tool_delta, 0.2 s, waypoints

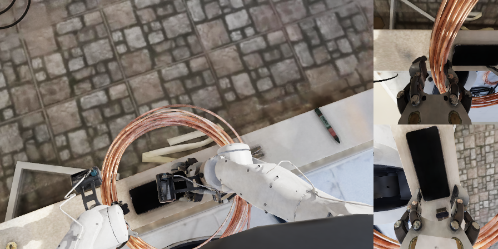R -18 1186 142, -54 84 -4, -15 -5 99, 77. L -194 1148 69, -8 97 23, 93 -1 36, 40. Camera 1203, 0 97 25, 100 0 0

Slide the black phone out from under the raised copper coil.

R487502491500501501483 L503502498498501500460
